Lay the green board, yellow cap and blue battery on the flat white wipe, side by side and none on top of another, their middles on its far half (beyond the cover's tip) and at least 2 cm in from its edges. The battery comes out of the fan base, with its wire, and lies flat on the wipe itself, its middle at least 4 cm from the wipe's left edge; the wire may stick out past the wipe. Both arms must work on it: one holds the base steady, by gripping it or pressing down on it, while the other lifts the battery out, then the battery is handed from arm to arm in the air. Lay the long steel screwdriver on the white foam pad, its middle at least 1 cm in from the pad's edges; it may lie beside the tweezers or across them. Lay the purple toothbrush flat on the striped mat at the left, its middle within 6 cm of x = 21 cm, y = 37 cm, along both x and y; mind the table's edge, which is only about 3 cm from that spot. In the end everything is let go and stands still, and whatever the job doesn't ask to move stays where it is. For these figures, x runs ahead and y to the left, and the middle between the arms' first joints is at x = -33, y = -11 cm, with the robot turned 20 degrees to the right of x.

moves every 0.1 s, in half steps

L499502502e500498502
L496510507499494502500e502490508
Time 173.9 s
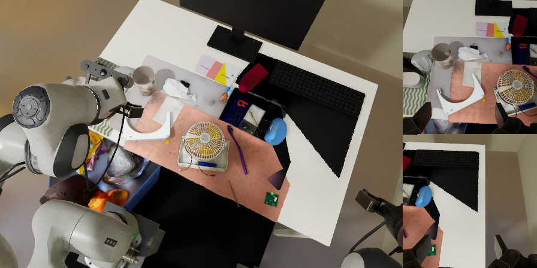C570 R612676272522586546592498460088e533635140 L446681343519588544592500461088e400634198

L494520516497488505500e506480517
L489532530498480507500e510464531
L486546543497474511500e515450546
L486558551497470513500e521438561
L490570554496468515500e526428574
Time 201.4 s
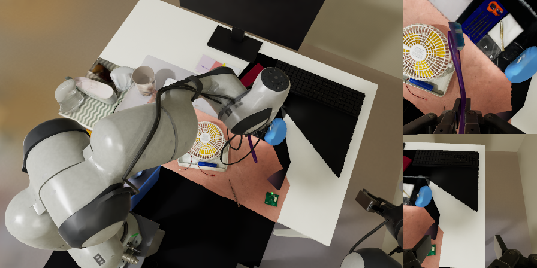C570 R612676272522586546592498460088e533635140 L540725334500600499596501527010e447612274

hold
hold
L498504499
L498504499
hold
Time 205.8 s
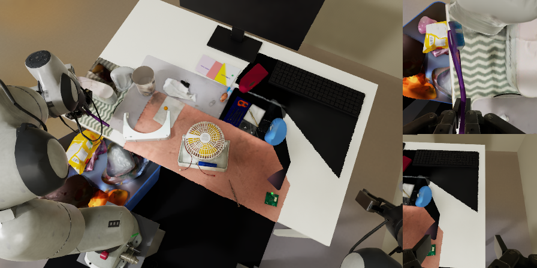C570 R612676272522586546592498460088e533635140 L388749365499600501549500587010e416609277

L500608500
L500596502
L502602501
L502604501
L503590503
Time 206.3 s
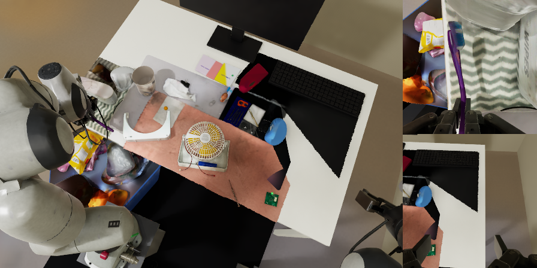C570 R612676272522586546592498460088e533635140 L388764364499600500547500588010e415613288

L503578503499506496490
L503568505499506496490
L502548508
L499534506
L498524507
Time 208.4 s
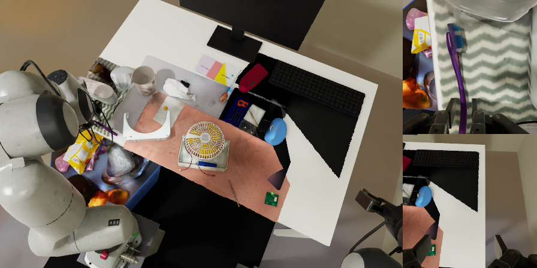C570 R612676272522586546592498460088e533635140 L388774365500600500549500587025e414617296

L503404495500500500533
L506372490498500500533
L507348486498500500532
L508340484499498502518
L510342481
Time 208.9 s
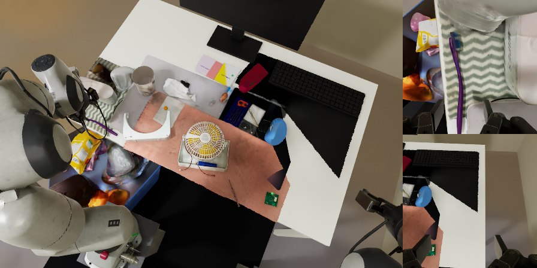C570 R612676272522586546592498460088e533635140 L389756367502600501550498587059e415611283

L511348479
L505394480
L500438482497500505500
L494476483495500505500
L492498483493500506500
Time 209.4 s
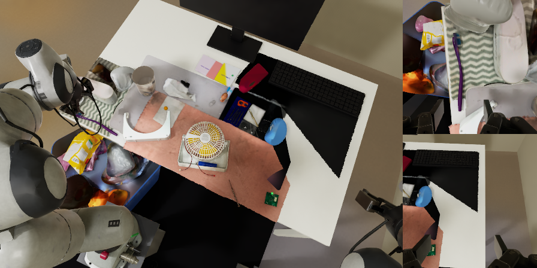C570 R612676272522586546592498460088e533635140 L392736367503600503550496587059e418607268

L492502483493498506500
L490502486493498506500
L493502489495498505500
L496500493
hold
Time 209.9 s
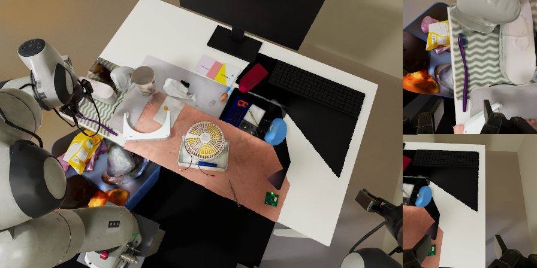C570 R612676272522586546592498460088e533635140 L391737365500600500549500587059e418607268

hold
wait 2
L510500506500504500500e500500502
L540502521500510502500e505502511
L589506542501522504500e512504526
L648512565499534504500e524508546
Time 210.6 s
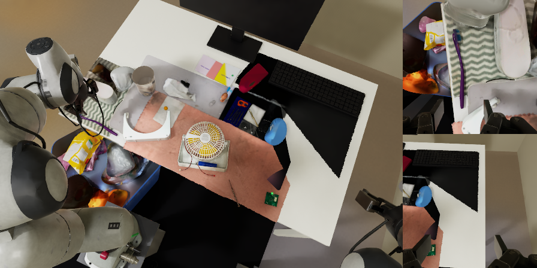C570 R612676272522586546592498460088e533635140 L395737366499600499552501585059e418607268

L712520582499546506500e536512565
L770530584500556508500e551518584
L707532565499542506500e539518575
L743540550499546504500e552524580
L785548521501556504500e571530579
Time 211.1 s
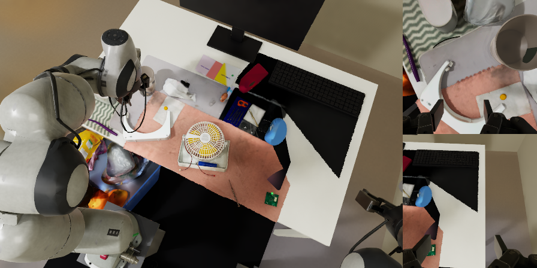C570 R612676272522586546592498460088e533635140 L442739375494600500577505564059e427609276

L724538515500544502500e561524563
L783546480502552501500e583532560
L822554436502560500500e602538553
L747544448502546500500e580532542
L789552394501554498500e599538534
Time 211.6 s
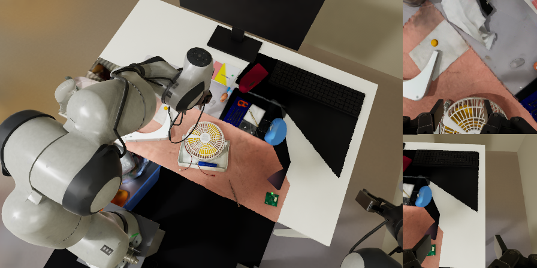C570 R612676272522586546592498460088e533635140 L495745363492600503594506533059e441613282

L689540429499536496500e568530527
L731546374499546494500e586538516
L761552313498554492500e602544504
L709544346499542494500e583538502
L720550296496546493500e595544491
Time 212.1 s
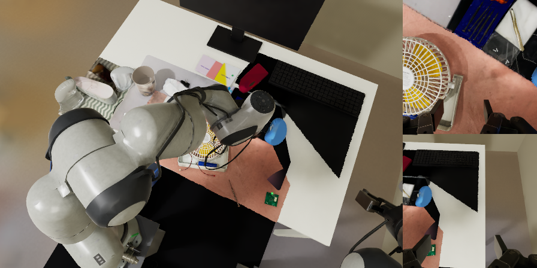C570 R612676272522586546592498460088e533635140 L536751333495600504600505504059e455617281

L702552274494546493500e595548483
L647542334494534493500e572540491
L637542312492534494500e572540484
L618538319492532494500e566540482
L602534327492530494500e559538479
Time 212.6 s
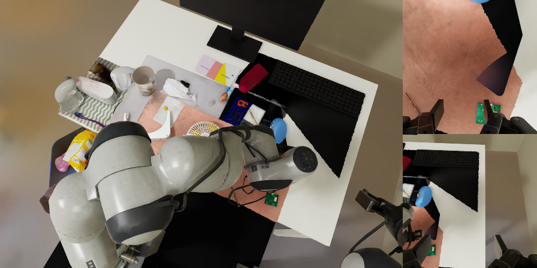C570 R612676272522586546592498460088e533635140 L560757298497600503598504481059e467622276

L580530363492522494500e548532484
L553524421494512493500e532524496
L533518474495504495500
L523512503497500495500
L520510507497500495500
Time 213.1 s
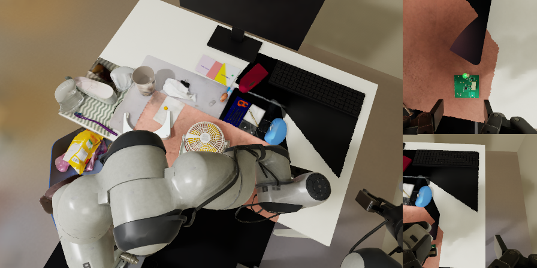C570 R612676272522586546592498460088e533635140 L567759281498600502596503472059e472625272

L519510504497500495500
L518512500495500495500
L516512498
L514510497
L509506496
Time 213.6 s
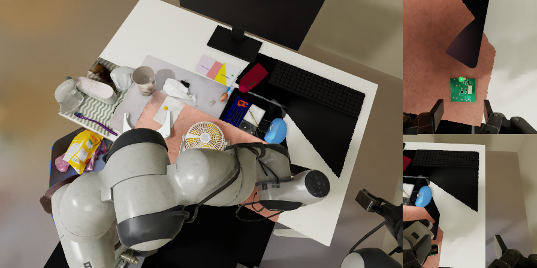C570 R612676272522586546592498460088e533635140 L569760282500600500596500473059e473626274

L505502495
L501498496
L498496499
L498496499
L496496501
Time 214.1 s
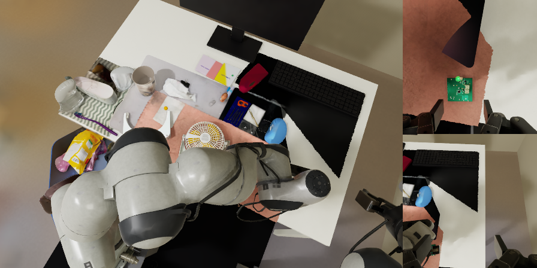C570 R612676272522586546592498460088e533635140 L570761281500600500596500472059e473627275

L496496501
L496496501
L496496501
L496496499
L496496499
L489502505
L482508511
L482530509
L483546506
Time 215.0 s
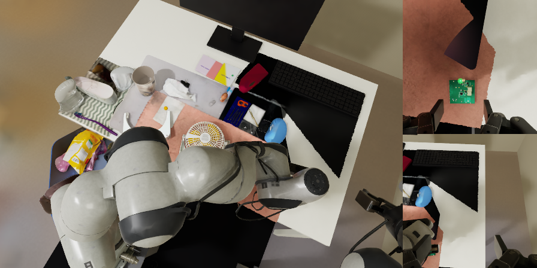C570 R612676272522586546592498460088e533635140 L570761282500600500596500472059e473627275

L488556503
L492558502
L497556503
L499548504
L501538506
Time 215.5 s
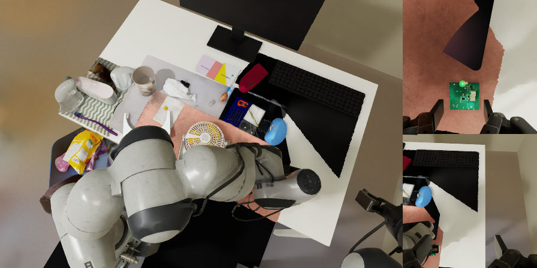C570 R612676272522586546592498460088e533635140 L568769282500600498596500472059e475629277

L501532506
L501530506
L504532507506502501500
L503534505
L503528505
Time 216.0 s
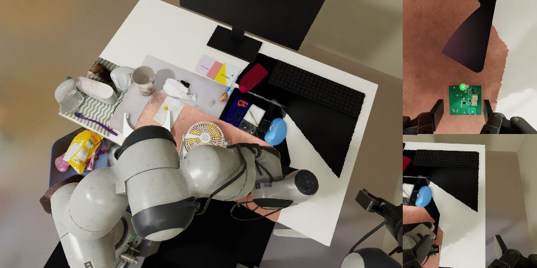C570 R612676272522586546592498460088e533635140 L567772282500600498596500472059e477631277

L505524505
L507518504
L508514506
L508514506
L508514506
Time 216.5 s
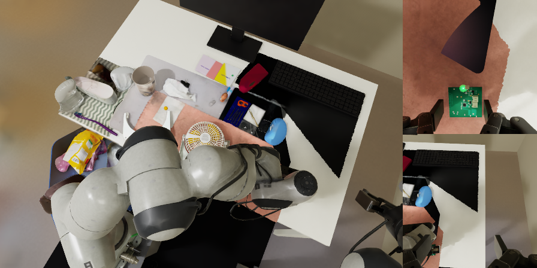C570 R612676272522586546592498460088e533635140 L567774282499600499596500471059e478631277

L507512504
L506510501
L504506501
hold
hold
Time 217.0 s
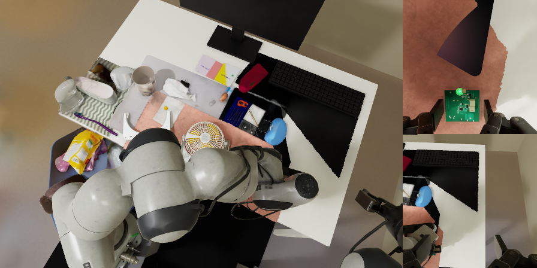C570 R612676272522586546592498460088e533635140 L568775282500600500596500471059e479633277

hold
hold
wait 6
L498500499500500500460
L498500499500500500460
L496500499498500500460
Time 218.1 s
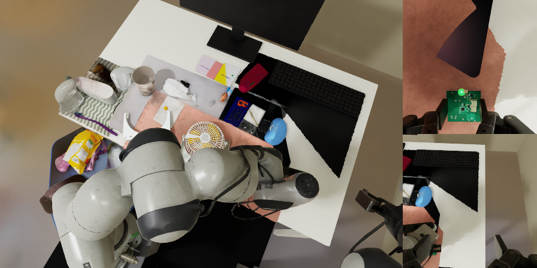C570 R612676272522586546592498460088e533635140 L569775283500600501596500471047e479632277

L491504498498500500460
L493504498498500500460
L493504498498500500460
L493504498
L493504498
L493504498
L493504498
L493468498
L493434498
L493400498
